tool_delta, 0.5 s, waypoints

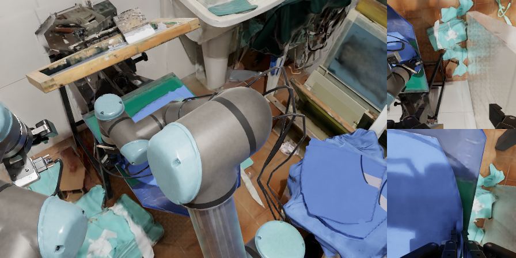R -237 1056 642, -7 99 7, -69 0 -73, 9. L -351 652 428, -24 87 43, -86 1 -51, 88. Camera 1081, 0 81 59, 100 0 0

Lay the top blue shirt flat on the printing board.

R500500495500500500538
